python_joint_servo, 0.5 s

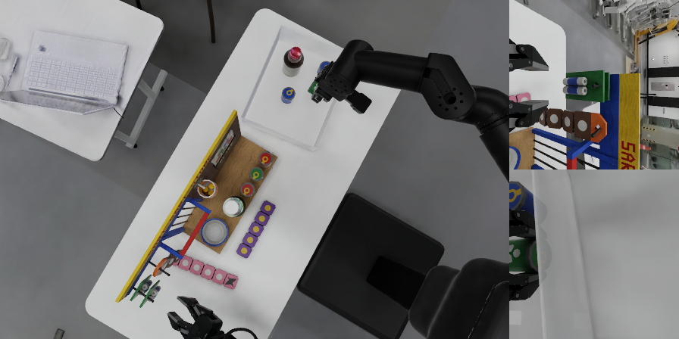R joints -80 -36 123 -43 55 -48 16, 505 -429 32, 13 -14 -98, 10 99 -12, 45. L joints -4 51 -9 -111 64 34 26, 563 341 225, 89 -3 -45, -3 -100 1, 40. Camera 523 4 1151, 4 -8 -100, -88 -48 0
right.servo_j([-1.400, -0.628, 2.143, -0.754, 0.962, -0.836, 0.272])
right.gripper.move(0.045)
left.servo_j([-0.077, 0.893, -0.157, -1.935, 1.115, 0.591, 0.455])
left.gripper.move(0.040)

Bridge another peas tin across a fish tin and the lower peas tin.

right.servo_j([-1.408, -0.637, 2.144, -0.764, 0.965, -0.840, 0.274])
right.gripper.move(0.024)
left.gripper.move(0.041)
